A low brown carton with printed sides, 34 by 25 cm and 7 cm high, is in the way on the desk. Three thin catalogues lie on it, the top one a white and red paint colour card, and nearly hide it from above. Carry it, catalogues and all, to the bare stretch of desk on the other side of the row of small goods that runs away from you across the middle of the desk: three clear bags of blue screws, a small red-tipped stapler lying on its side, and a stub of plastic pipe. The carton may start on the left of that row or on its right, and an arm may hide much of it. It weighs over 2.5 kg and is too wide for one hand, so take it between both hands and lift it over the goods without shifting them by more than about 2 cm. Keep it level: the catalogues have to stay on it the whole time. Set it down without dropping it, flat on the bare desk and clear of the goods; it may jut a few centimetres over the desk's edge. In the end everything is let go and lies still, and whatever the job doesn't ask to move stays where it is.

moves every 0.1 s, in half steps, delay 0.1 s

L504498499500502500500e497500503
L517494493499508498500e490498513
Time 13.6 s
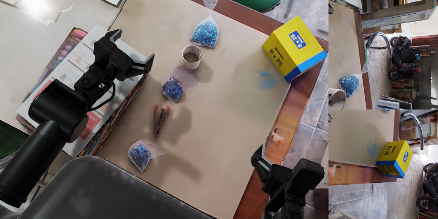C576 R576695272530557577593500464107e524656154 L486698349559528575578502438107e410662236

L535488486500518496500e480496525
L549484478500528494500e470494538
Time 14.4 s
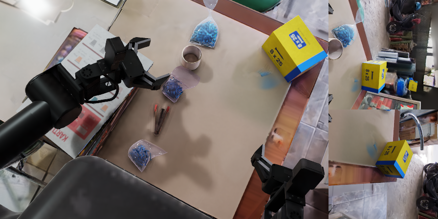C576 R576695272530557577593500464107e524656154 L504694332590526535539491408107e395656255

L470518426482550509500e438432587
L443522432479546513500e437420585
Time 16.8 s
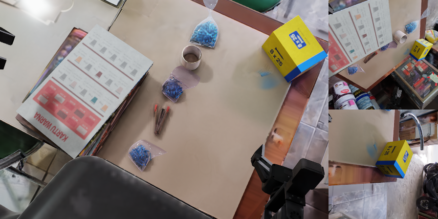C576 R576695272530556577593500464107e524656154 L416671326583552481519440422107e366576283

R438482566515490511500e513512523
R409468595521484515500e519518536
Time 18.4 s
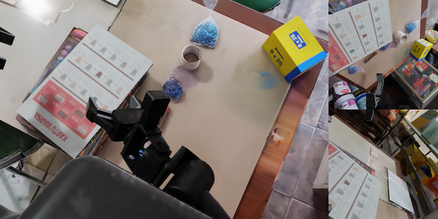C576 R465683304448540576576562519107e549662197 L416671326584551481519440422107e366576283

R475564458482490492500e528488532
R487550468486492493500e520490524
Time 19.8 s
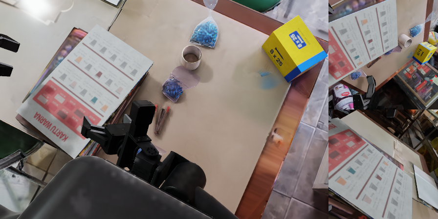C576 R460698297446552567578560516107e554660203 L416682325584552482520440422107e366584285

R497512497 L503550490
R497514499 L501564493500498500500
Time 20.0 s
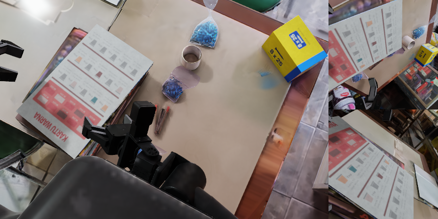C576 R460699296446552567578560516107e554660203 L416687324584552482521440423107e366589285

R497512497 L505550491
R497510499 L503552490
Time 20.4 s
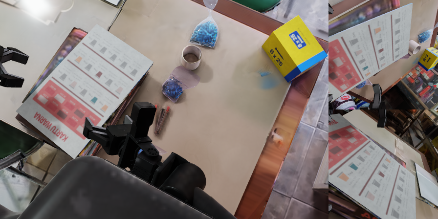C576 R460701297446552567578560516107e554660203 L415698323584552483522440423107e366598285

R493534499 L510550492
R486560503 L512560493
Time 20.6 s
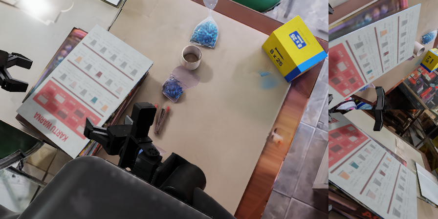C576 R460703297446551567578560517107e553660203 L415703322584552483522440423107e367603285

R488552498 L517548493
R487542501e484502513 L517540493
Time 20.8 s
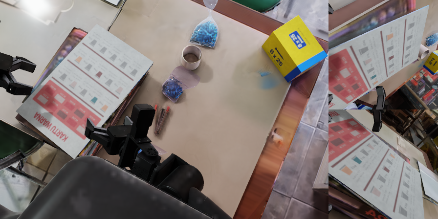C576 R459709297446551567578560517107e551661203 L416709321584552483522440423107e368608285

R485540506e483502516 L516540496
R489534504 L515534494
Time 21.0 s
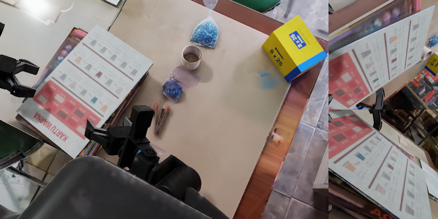C576 R458712297446551567578561516107e549661204 L417713321584552483522440423107e369612285

R490522506 L515524494
R486518508 L517522493
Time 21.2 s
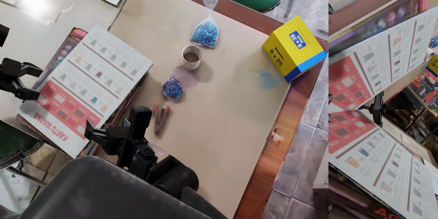C576 R457716298446552566578560516107e547661205 L418716320584552483521440423107e371615285

R489512504 L515514494
R486504503 L515506494
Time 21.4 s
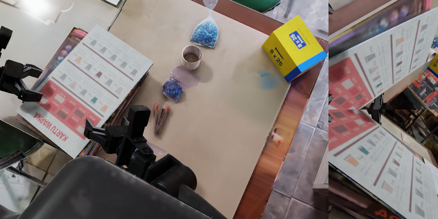C576 R456717299446552567578560516107e546661206 L419718320584552483521440423107e371617284

R485502506 L517502493
R481498506 L518500491
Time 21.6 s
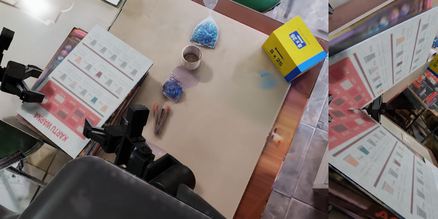C576 R456718299446552567578560516107e545662207 L421718319584552483522440423107e371617284

R483498505 L513500490
R489500504 L510500492
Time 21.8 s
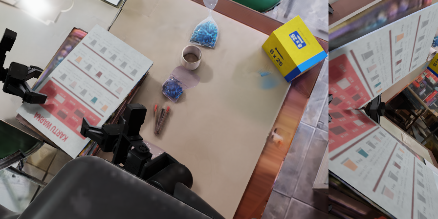C576 R454717300446552566578561516107e543662207 L422718319584551483521440423107e371617284

R490496502501498502500 L510500492
R487490499 L511498489497502497500
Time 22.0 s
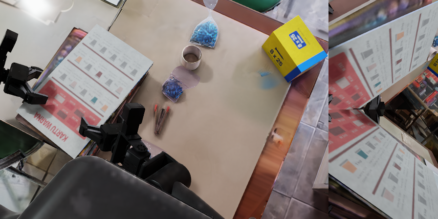C576 R453718300446552566578560516107e543662208 L423718318584552483522440423107e371616284

R485488500 L512498487
R487490499 L511498489
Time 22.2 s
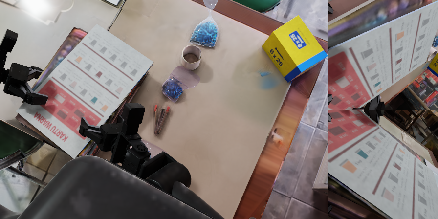C576 R453718300446552566578560516107e543662208 L423718318584552483522440423107e371616284

R487490499 L512500491
R487490499e502498510 L512500491
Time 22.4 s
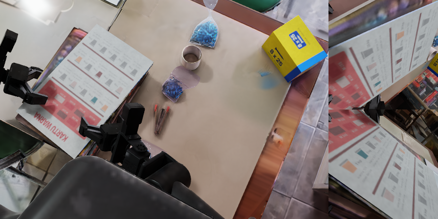C576 R453718300446552566578560516107e543662208 L423718318584552483522440423107e371616284

R487488499e504498509 L512500491
R487490499503496503500 L512500491
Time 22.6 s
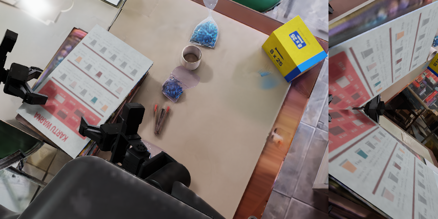C576 R453718301447552566578560516107e543661208 L423718318584552483522440423107e371616284

R487490499 L512500491
R487490499 L512500491
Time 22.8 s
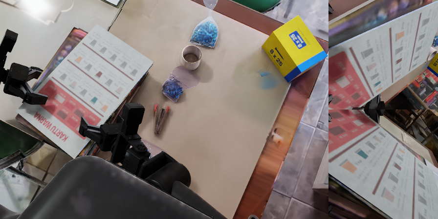C576 R453718300446552567578560516107e543661209 L423718318584552483522440423107e371616284

R487490499 L512500491
R487490499 L512500491
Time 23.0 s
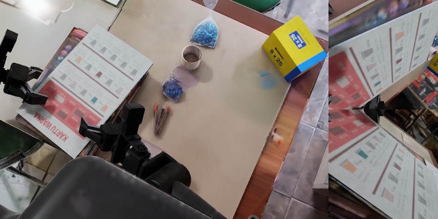C576 R453718300446552567578560516107e543661209 L423718318584552483522440423107e371616284

R487490499 L512500491
R487490499 L512500491
R487490499 L512500491
R487490499 L512500491
R474476500504494505500 L520496481499504492500
R463464500507492508500 L531494470497506488500
R453454501514492509500 L537492464500510485500
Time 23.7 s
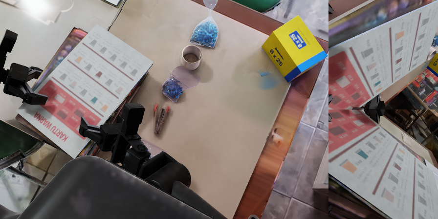C576 R453718300446552566578560517107e543661209 L423718318584551484521440423107e371616284

R445442503520490512500 L545488461501512480500
R441432504518492512500 L547484462501512480500
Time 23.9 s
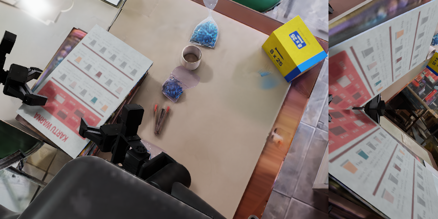C576 R453718300446550568579559519107e543661209 L422718317585550484520441422107e371617284

R438422507519492514500 L551478465501510480500
R439414509514492514500 L551468467499510481500
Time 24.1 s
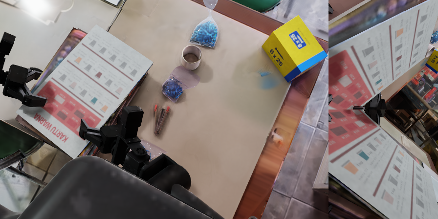C576 R453718300446549569579558521107e544661208 L422718317586549484519442421107e371617283

R440408511512492514500 L550460469498510484500
R441398515512492514500 L548446470499510486500
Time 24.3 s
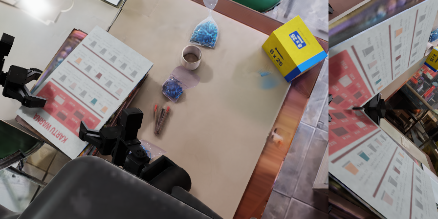C576 R453717299446549569579558522107e544661207 L422717317586548484518442420107e370617283

R445392518512494514500 L549436472499508486500
R445380520512494513500 L550424474499508486500
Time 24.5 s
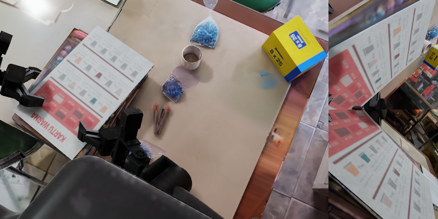C576 R453714298445548568579558522107e546661207 L422713316586548484517442420107e369614284

R447374519512494513500 L548416474499508486500
R450368520512494513500 L548412474499510486500
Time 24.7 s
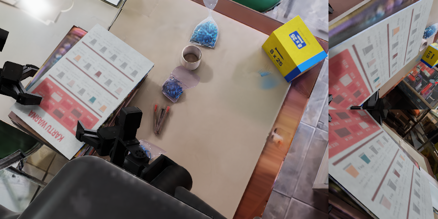C576 R453710298445549568579558522107e548661207 L423708317586548484517442420107e368608284

R452370519512494513500 L547414473499510487500
R463374515512494513500 L556418469499508487500
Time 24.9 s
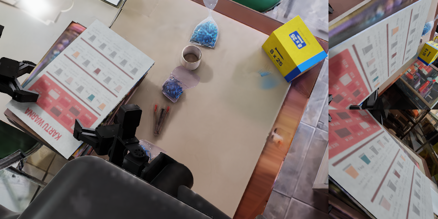C576 R453704298445549568579558522107e550660208 L423702317587547484517442420107e367602285

R475378512510494513500 L566422465497508488500
R493390505512494513500e530486516 L582428457497508486500
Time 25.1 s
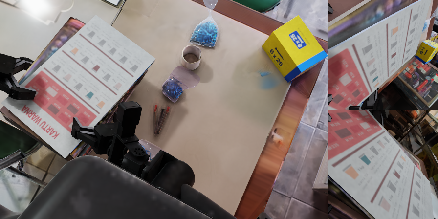C576 R454698297445549568579558522107e552659208 L424696317586548485518443420107e366596285

R506400500512496513500 L595434453499510486500
R516420491512494513500 L608444448499510486500
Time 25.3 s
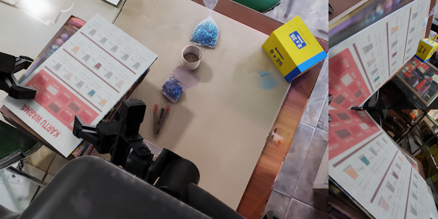C576 R457693297445549568578558522107e556658208 L426693316587548485518442420107e366593285

R521434487512494513500 L616452445499508486500
R525444486511494511500 L619456442499508486500
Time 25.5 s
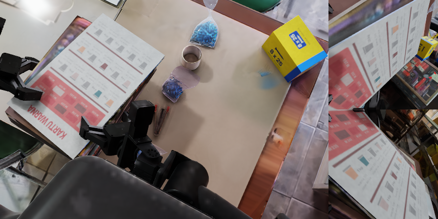C576 R462691296445548568578558522107e561656206 L431691314587548485518442420107e366591285

R523442487509492512500 L617458442500508485500
R521440487510492513500 L616456445500508485500
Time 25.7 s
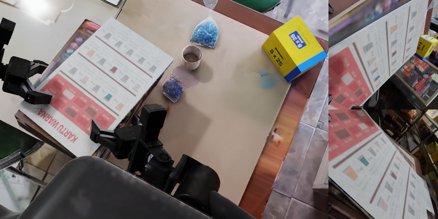C576 R468692294445549568579558522107e565655203 L437691312586548485519442420107e366591285

R522440489512492513500 L616456445498508484500
R521442487512494513500 L618454444498510484500
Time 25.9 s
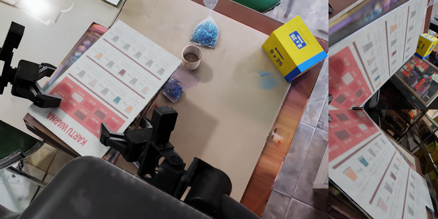C576 R473691292445549567578558522107e570652200 L443691310586548486519442420107e366591285

R522442489512494513500 L616454445500510483500
R522442489512492513500 L616452445500508483500
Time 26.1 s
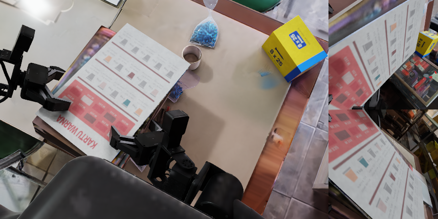C576 R479691290445549568578558522107e574650197 L448691308586548486519442421107e366592285

R522444489512492513500 L616452445498508484500
R520442490512494513500 L616452445498508484500
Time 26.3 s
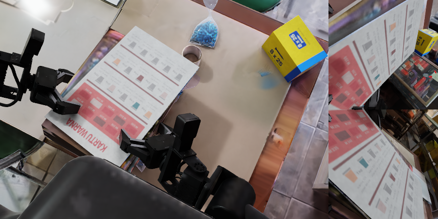C576 R485691288444549567578558523107e578647194 L454691305586549486520442421107e366594286

R519442488512494513500 L616448445500508483500
R519444488512492513500 L614446446499508481500
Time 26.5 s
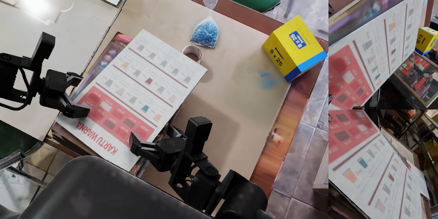C576 R491691286444548567578558523107e582644191 L460691303586549486520442421107e366596286

R517444489512492513500 L613446444499508481500
R518444491512492513500 L613448444498508484500
